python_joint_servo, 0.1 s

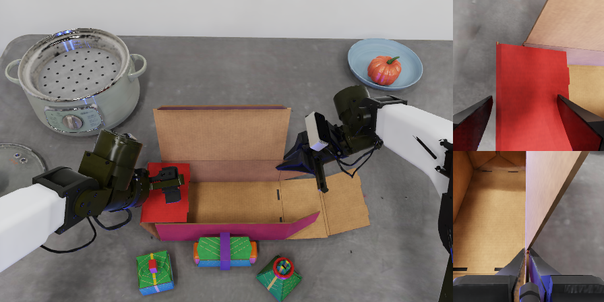R joints 7 118 86 -45 -51 -76, 401 -113 65, -1 79 -62, 100 1 -1, 3. L joints -26 86 53 -23 3 -31, 334 126 82, 46 -29 -84, -1 -94 33, 67. Camera 1 9 689, 57 -1 -82, -1 -100 1
right.servo_j([0.127, 2.063, 1.496, -0.792, -0.888, -1.320])
right.gripper.move(0.003)
left.servo_j([-0.453, 1.506, 0.932, -0.394, 0.046, -0.537])
left.gripper.move(0.067)

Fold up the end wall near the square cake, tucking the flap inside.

right.servo_j([0.127, 2.063, 1.496, -0.792, -0.887, -1.320])
right.gripper.move(0.000)
left.servo_j([-0.550, 1.569, 0.999, -0.438, -0.084, -0.570])
left.gripper.move(0.061)
